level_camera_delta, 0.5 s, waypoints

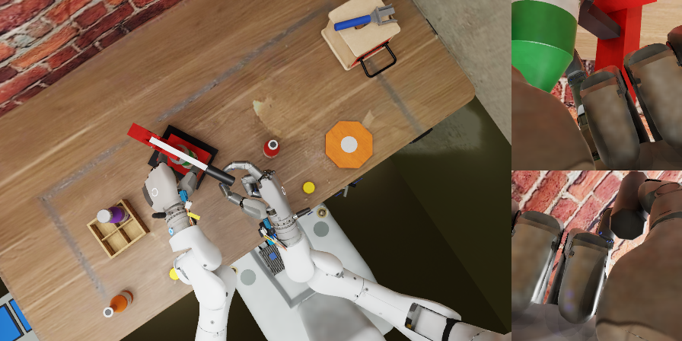R -61 733 38, -96 -1 27, -27 4 -96, 21, tips -63 -147 230, -61 -177 232, -33 -144 134, -12 -146 130, 7 -153 122. L -172 860 96, 22 83 51, -91 -1 42, 41, tips -58 138 219, -58 192 221, -24 149 122, -4 151 119, 16 156 110. Camera 979, 1 100 7, 100 -1 0

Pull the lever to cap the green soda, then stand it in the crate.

R503459498488500477485t500500500 L501502500499500500487t500500500i500500500
